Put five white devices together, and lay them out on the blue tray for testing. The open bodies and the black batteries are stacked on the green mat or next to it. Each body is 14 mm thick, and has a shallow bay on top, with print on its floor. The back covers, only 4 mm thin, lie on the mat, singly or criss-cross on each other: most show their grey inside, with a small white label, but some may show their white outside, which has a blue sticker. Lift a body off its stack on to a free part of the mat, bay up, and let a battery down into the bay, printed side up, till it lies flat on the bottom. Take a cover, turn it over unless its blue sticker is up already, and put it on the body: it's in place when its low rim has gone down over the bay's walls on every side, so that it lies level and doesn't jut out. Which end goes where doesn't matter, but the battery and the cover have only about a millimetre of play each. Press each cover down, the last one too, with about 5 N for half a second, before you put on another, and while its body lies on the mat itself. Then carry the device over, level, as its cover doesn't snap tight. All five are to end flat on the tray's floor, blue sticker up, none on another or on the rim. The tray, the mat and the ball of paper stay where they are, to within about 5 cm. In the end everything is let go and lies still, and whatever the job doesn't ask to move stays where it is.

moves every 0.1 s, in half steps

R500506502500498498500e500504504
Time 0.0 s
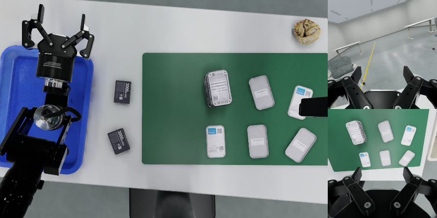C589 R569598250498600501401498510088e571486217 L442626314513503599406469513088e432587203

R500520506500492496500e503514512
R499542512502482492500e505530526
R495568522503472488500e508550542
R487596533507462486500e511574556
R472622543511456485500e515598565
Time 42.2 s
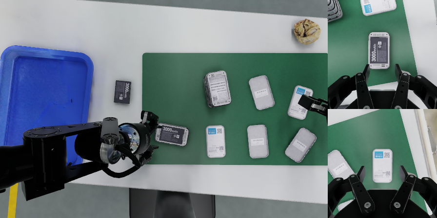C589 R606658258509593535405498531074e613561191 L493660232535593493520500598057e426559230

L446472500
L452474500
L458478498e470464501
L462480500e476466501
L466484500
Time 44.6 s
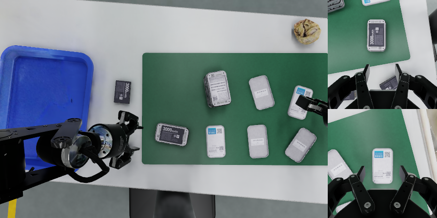C589 R606661258509593535405498531074e611562192 L481654232535593493520500598057e416550229

R500542500
R500546500
R500542500
R500542500
R502544502
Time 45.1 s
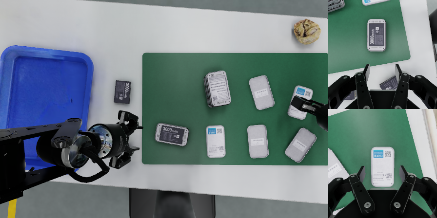C589 R606667258509593535405498531074e608566194 L481654232535593493520500598057e416550229

R502548502
R502542502
R500534500
R500526500
R500518500
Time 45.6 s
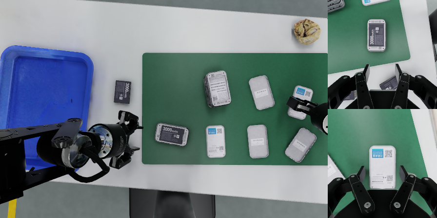C589 R606672258509593535405498531074e605568195 L481654232535593493520500598057e416550229

R500512500
R500508502
R500504502
hold
hold
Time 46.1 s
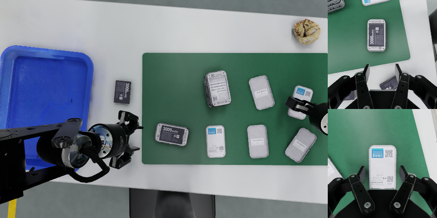C589 R606674258509593535405498531074e604569196 L481654232535593493520500598057e416550229

hold
hold
hold
hold
R500500500500500500479
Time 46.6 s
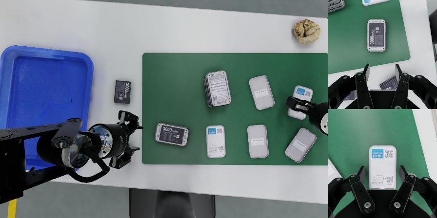C589 R606674258509593535405498531071e604569196 L481654232535593493520500598057e416550229

R500500500500500500479
R500500500500500500486
R500500498500500500495
R500500498500500500495
R500500498500500500495
R502498498500500500505
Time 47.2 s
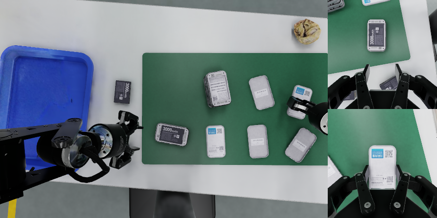C589 R606674258509593536405497531059e604569196 L481654232535593493520500598057e416550229

R504494498
R506484498
R504472496
R504464496
R502456496
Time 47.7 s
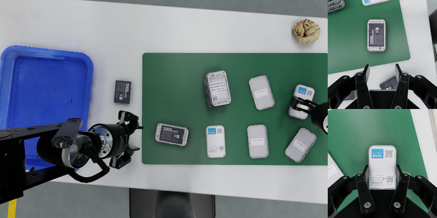C589 R606672258509593536405498530059e606568195 L481654232535593493520500598057e416550229

R502452496
R502450498
R500448498
R500448498
R500448498
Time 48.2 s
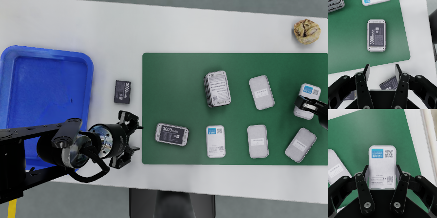C589 R606664258509593536405498531059e610564193 L481654232535593493520500598057e416550229

R500446496
R502446496
R502446496
R502458498
R502458498
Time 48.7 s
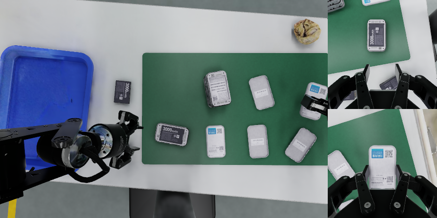C589 R606657258509593536405498531059e613560191 L481654232535593493520500598057e416550229

R500458498
R500454498
R500450498
R500460498
R500472498
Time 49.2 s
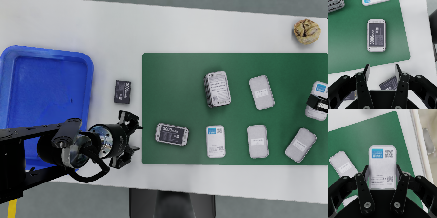C589 R606651258509593536405498531059e616557190 L481654232535593493520500598057e416550229

R500482498
R502490498
R502494500
R502496500
hold
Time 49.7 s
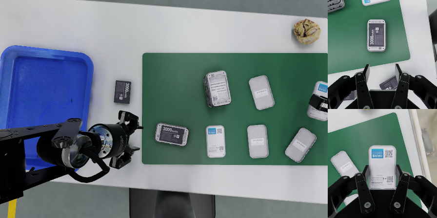C589 R606649258509593536405498531059e616556189 L481654232535593493520500598057e416550229

hold
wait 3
R478506505500494502500e496506506
R417516514500474506500e485516523
R327526522501444512500e466530548
R221532523501408518500e441542577
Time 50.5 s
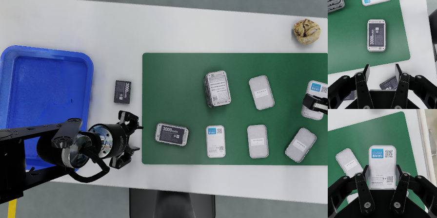C589 R599651259505593536403496523059e615557191 L481654232535593493520500598057e416550229

R247526518501418516500e447538568
R178520501503390518500e424540592
R245512494503412514500e437530573
R184502466505382514500e412528596
R252498465504406510500e427520577
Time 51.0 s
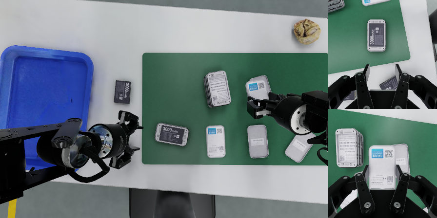C589 R561654259481592533403488477059e606562202 L481654232535593493520500598057e416550229

R204488429506376508500e402514597
R273488436506402504500e419508576
R245482401510376500500e394502591
R308484417508402498500e415498570
R301482389512382493500e395490579
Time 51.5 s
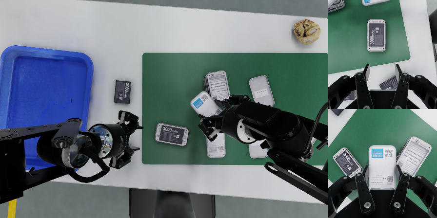C589 R529652251465591523424487436059e595564213 L481654232535593493520500598057e416550229

R320484374513376487500e385482579
R342486369515376485500e383476575
R379490387515394485500e399476563
R420494418511422487500e424480543
R451496444508448492500
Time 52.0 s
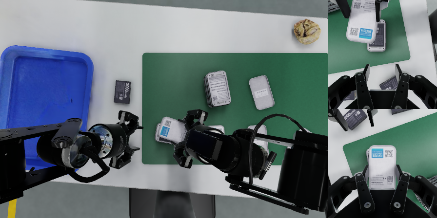C589 R507650235462592508469495405059e581561222 L481654232535593493520500598057e416550229

R472498465506466494500
R483498479504478496500
R489498486502486498500
R492500490502490498500
R496500494
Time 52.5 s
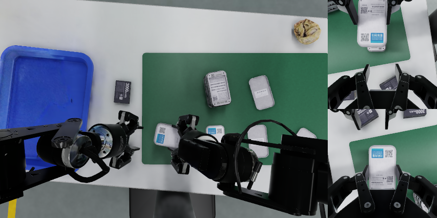C589 R505650232463593505480497402059e578560224 L481654232535593493520500598057e416550229

R498500496
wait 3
R502500504
R502500504
R502500504
hold
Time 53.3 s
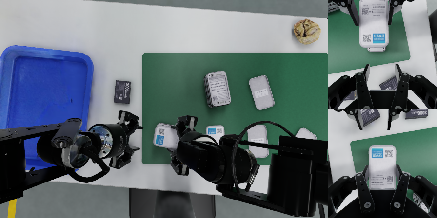C589 R504650232464593505482498402059e577560225 L481654232535593493520500598057e416550229

hold
hold
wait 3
R500512500
R500524500
R498536500
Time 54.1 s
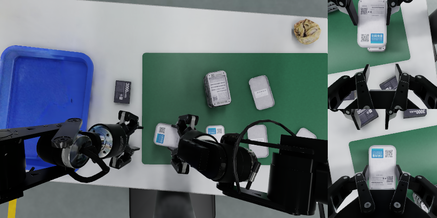C589 R505651232463593505480498402059e577561224 L481654232535593493520500598057e416550229

R498534496
R498540496
R498542496
R500548496
R500540496
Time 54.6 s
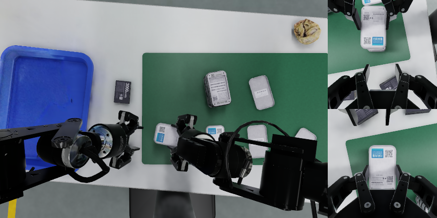C589 R505656232463593505480498402059e575563223 L481654232535593493520500598057e416550229

R500542496
R498544496
R498548496
R498542496
R498544496
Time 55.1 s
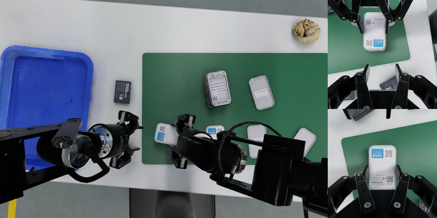C589 R505663232463593505480498402059e573566222 L481654232535593493520500598057e416550229

R500544496
R500548496
R500542496
R498530496
R498520496e493516488
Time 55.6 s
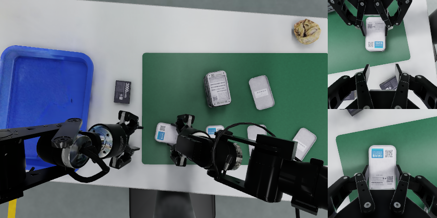C589 R505668232463593505480498402059e570568221 L481654232535593493520500598057e416550229

R498516496e497514488
R498514496
R498510498
R498506498
R498504498
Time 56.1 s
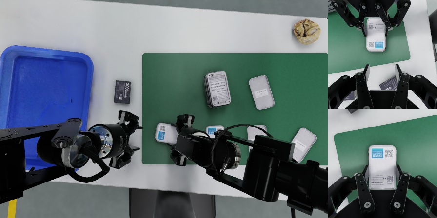C589 R505670232464593505480498402059e570570219 L481654232535593493520500598057e416550229

hold
hold
hold
hold
hold
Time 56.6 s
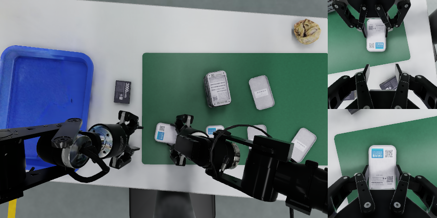C589 R504670232463593505481498402059e570570219 L481654232535593493520500598057e416550229

R502500498500500500514
R502500498500500500513
R502500500500500500509
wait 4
R502502502
R504506500
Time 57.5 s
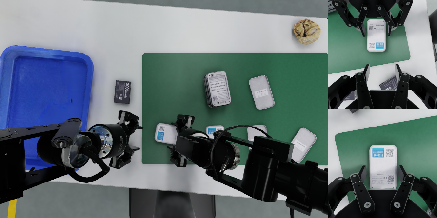C589 R505670231463593505481498402071e570570219 L481654232535593493520500598057e416550229

R502514502
R500522504
R500522502
R498518498
R498512498
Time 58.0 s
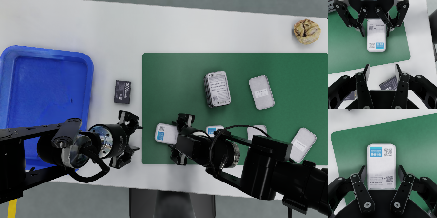C589 R505672232463593506481498402071e569571219 L481654232535593493520500598057e416550229

R498508496
R498504496
R498504496
R498502496
R498502498500500500484
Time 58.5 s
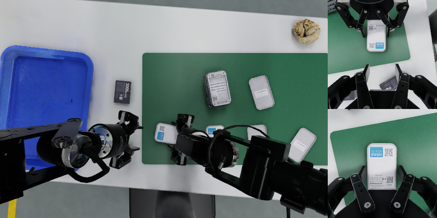C589 R505673232463593505481498402071e568571218 L481654232535593493520500598057e416550229

R498500498500500500484
R500500500500500500488
R500500500500500500495
R500500500500500500495
R500500500500500500495
R500500500500500500514
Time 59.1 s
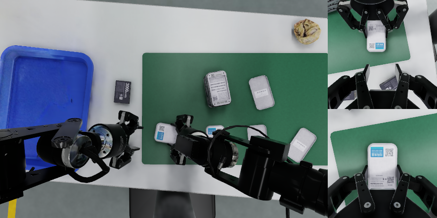C589 R505673232463593505481498402061e568571218 L481654232535593493520500598057e416550229

R500500500500502500508
hold
hold
hold
hold
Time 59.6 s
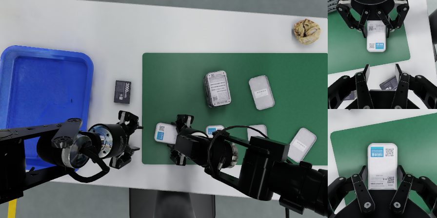C589 R505673232463593505481498402068e568572218 L481654232535593493520500598057e416550229

R500496500
R502492500
R496484504
R490474506
R484466511
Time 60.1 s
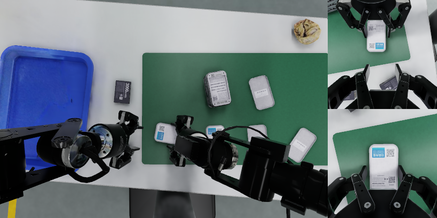C589 R504672231463593505480498402068e569571218 L481654232535593493520500598057e416550229

R483466515
R487472513
R490480510
R494486508500498500470
R496492506500498500470
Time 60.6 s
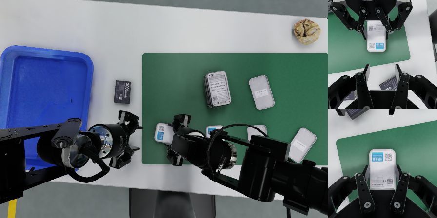C589 R502669232463593505480498402051e568570220 L481654232535593493520500598057e416550229

R498494506500498500480
R500496504
hold
hold
hold
